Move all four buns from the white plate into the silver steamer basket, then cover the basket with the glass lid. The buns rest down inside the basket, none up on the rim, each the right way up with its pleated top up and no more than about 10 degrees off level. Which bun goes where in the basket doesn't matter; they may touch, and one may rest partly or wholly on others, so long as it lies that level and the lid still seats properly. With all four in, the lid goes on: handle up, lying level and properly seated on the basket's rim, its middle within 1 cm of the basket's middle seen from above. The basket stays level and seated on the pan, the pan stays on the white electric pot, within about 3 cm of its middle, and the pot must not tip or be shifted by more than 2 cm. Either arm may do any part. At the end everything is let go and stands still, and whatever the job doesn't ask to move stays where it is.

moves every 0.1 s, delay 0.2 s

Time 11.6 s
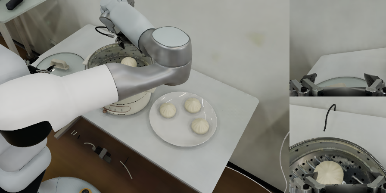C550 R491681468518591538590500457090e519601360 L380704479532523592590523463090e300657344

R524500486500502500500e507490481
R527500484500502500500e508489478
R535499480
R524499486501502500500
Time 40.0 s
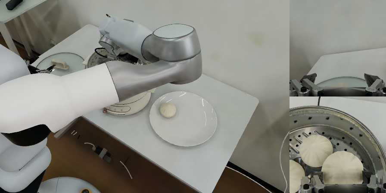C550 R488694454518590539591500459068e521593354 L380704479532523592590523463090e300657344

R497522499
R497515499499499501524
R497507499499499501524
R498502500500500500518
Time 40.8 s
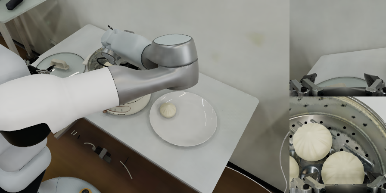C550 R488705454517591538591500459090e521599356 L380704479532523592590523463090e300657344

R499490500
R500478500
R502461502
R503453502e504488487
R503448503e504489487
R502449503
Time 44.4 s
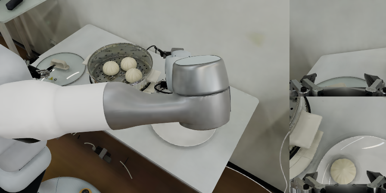C550 R528702424499590543600503496090e526582317 L380704479532523592590523463090e300657344

R500520497
R500519498500498501500e500501514
R500519497e500501514
R502516496
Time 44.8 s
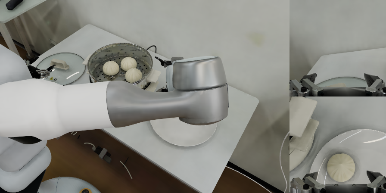C550 R529711423498590543600503498090e527585322 L380704479532523592590523463090e300657344

R500513498
R499512497499498500500
R499511498
R500510498
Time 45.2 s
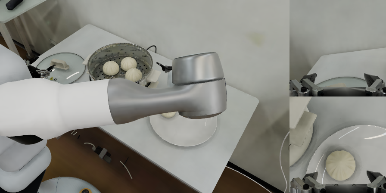C550 R529717422497590543600503499090e527586325 L380704479532523592590523463090e300657344

R500510498
R499509498
R499506499
R499503499
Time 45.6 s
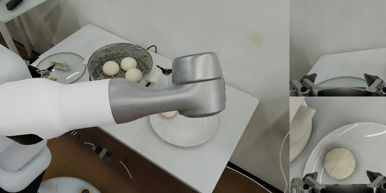C550 R530720422497591542600503500090e527587326 L380704479532523592590523463090e300657344

R499502499
R498502499
R498501499
R499501499
R499501500
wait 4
R500511505500497500500
R499521510500494500500
R498529514499494500500
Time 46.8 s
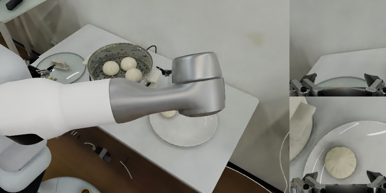C550 R529721422496591542600503501090e527588328 L380704479532523592590523463090e300657344

R497533516499495500500
R496529514500496500500e498524521
R496526511e498523515
R497525511
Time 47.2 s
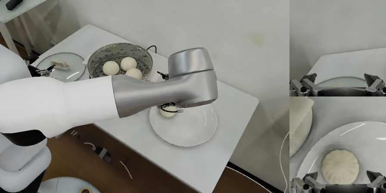C550 R529732428493591542600503509090e526594338 L380704479532523592590523463090e300657344

R497516507500500500470
R497506503500500500470
R500500502500500500478
R500500501500500500492
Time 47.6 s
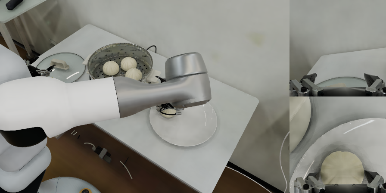C550 R528739431493591541599503510068e525601343 L380704479532523592590523463090e300657344

R499500500500500500493
R499500500500500500492
R501490499
R503480498
R507466499
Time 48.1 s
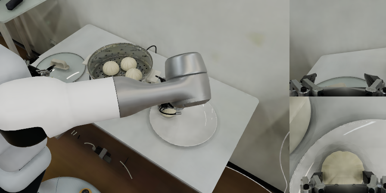C550 R528739431493591541599503510068e525600342 L380704479532523592590523463090e300657344

R510458499
R511453499e503480472
R511453499e502481470
R507469501
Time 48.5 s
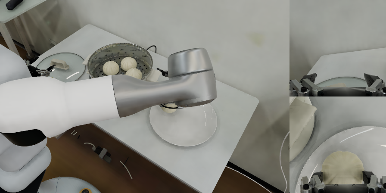C550 R529727429492591540599504510068e526594337 L380704479532523592590523463090e300657344

R505486502
R502497500
R502499500
R502499500
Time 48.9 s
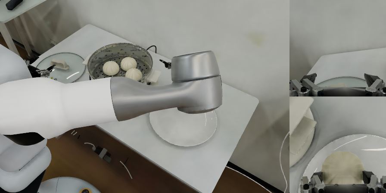C550 R531718429493591541599504510068e527589330 L380704479532523592590523463090e300657344

R502499500
R501499500
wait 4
R499484500500501500490
R497469501500503500490
R496450505501505500490
R494441505501505500490
R490437508502506499490
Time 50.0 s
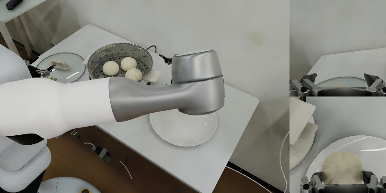C550 R530708428495592540600504506068e526585326 L380704479532523592590523463090e300657344

R486438508502507499490
R470448511502508500490e492472493
R459458515502509499490e491470505
R455477512500506498490
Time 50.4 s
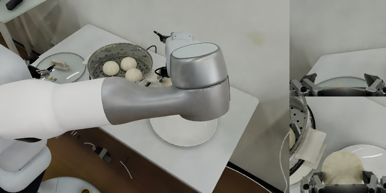C550 R525685431500591542600503493068e525576320 L380704479532523592590523463090e300657344

R458488512500504499490
R461496510500505500490
R472497508e490478522
R471499507500502500490e488477525
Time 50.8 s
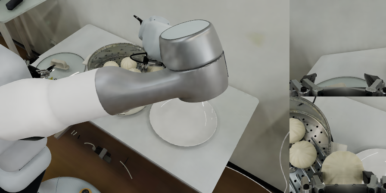C550 R511679434505591541599502484068e522569324 L380704479532523592590523463090e300657344

R470499507499505498490
R461499509499505499490
R470500507
R471501506499502500490
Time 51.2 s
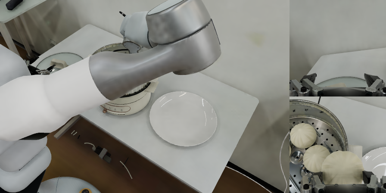C550 R499678437509591541597502476068e519563333 L380704479532523592590523463090e300657344

R468501507499505499490
R459500509500504499490
R470502506e499509520
R471506505499502500490e502517521
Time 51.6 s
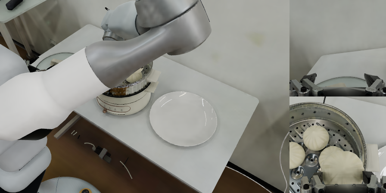C550 R488677440512591541595501469068e515561342 L380704479532523592590523463090e300657344

R466509506499506501490
R458511508499505501490
R470508505e500522524
R481519503499500500490e507535517
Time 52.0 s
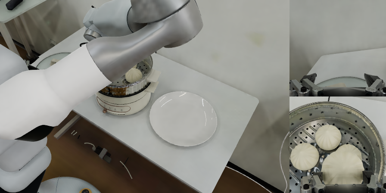C550 R474679444516591539592501461068e514566353 L380704479532523592590523463090e300657344

R485532502500503501490
R483539500499503501490
R486526499e503533513
R493527498e508538506
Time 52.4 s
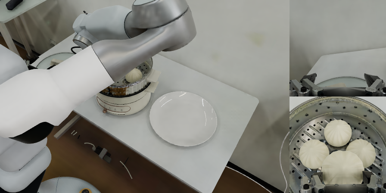C550 R469686445517590540591501459068e514574360 L380704479532523592590523463090e300657344

R496535499
R499537496
R498530497e502527504
R497525498e502527502
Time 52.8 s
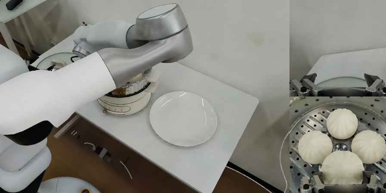C550 R468699445517590539591500459068e515587364 L380704479532523592590523463090e300657344

R497516497499500501523
R499507498499501501523
R500501500500501500518
R499501499500500500505
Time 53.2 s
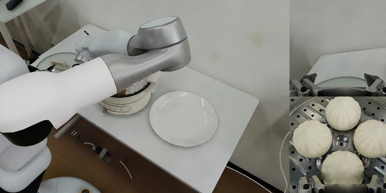C550 R467705445517591539591500459079e516593365 L380704479532523592590523463090e300657344

R498502499
R499502499
hold
R500490500
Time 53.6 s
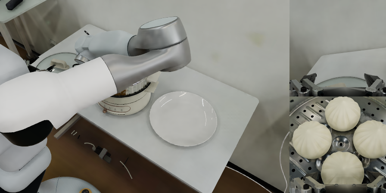C550 R467705445517591539591500459090e516593365 L380704479532523592590523463090e300657344

R500479500
R501462502
R501453502e507492484
R501449504e508495482
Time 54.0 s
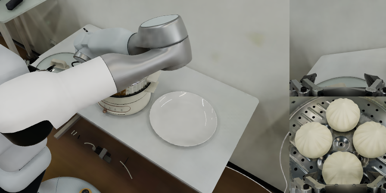C550 R466700444517591538591500459090e516591364 L380704479532523592590523463090e300657344

R500451503
R501469502
R502486504
hold
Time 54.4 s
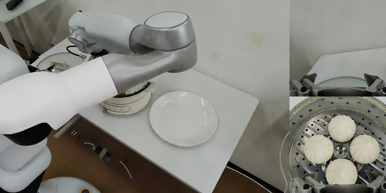C550 R467681445517591539591500459090e518587359 L380704479532523592590523463090e300657344

hold
hold
R508500488502501499500 L499501503498504502470
R515502477505502497500 L499502507497508504470
R520505469506503496500 L496499510497510506478
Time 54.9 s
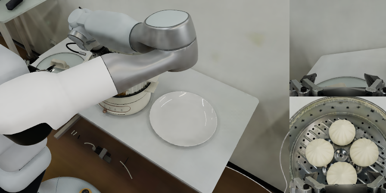C550 R467680444518590540591500459090e520587355 L380705479534525591589523461082e297656346

R520505467506502497500 L496500509497510506495e474486526
R520505466505502497500e513511460 L496500510497510506500
R521505466505503497500e512513458 L497502509496511506500
R520507465506503497500 L496501510497510506500
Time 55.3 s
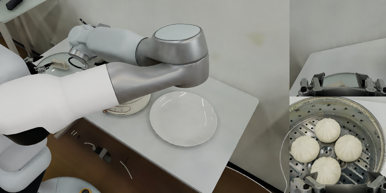C550 R474681434523585547590499457090e524588345 L380705482543531585581527449061e290653353

R520507465506503497500 L495502510497510506500
R519507464505503498500 L495503509496510506500
R519507465505503498500 L494502510496510507500
R520507465505504497500 L495502510497510506500
